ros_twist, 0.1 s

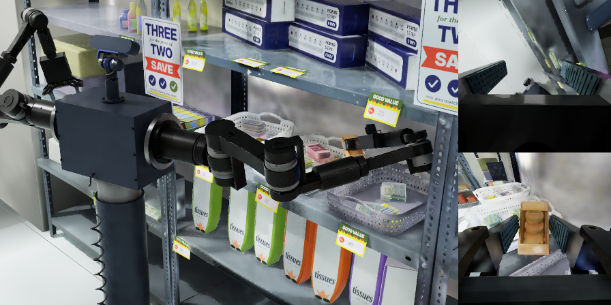R 444 -626 148, 61 68 -41, 74 -67 -2, 49. L 349 497 125, 29 1 -96, 63 -76 19, 84. Base. Camera -1360 -1264 869, 79 48 -37, 52 -85 0

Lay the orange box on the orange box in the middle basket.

right_twist: {linear: {x: 0.218, y: 0.174, z: -0.026}, angular: {x: -0.27, y: -0.06, z: 0.91}}
right_gripper: {position: 0.038}
left_twist: {linear: {x: 0.000, y: 0.000, z: 0.000}, angular: {x: 0.00, y: 0.00, z: 0.00}}
left_gripper: {position: 0.084}
cmd_vel: {linear: {x: -0.001, y: 0.000}, angular: {z: 0.01}}
